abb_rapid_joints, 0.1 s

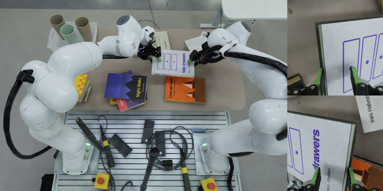R joints 21 -16 -14 -142 34 123 -13, 432 -258 138, 0 53 -85, 1 -85 -53, 46. L joints -23 8 -17 -116 -30 136 -15, 452 -49 139, -3 -46 -89, -7 -89 46, 45. Camera -215 16 1171, 40 0 -92, 0 -100 0
T_ROB_R: MoveAbsJ [20.6,-16.3,-14.0,-141.5,33.5,123.1,-12.7], vmax, fine, tool0;
T_ROB_R: g_MoveTo 46.4;
T_ROB_L: MoveAbsJ [-23.0,8.0,-16.8,-116.4,-29.8,136.4,-14.8], vmax, fine, tool0;
T_ROB_L: g_MoveTo 45.5;

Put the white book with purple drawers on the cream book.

T_ROB_R: MoveAbsJ [22.5,-9.9,-13.4,-134.5,36.1,121.8,-12.6], vmax, fine, tool0;
T_ROB_R: g_MoveTo 46.0;
T_ROB_L: MoveAbsJ [-21.7,9.8,-16.2,-113.5,-31.3,135.2,-13.2], vmax, fine, tool0;
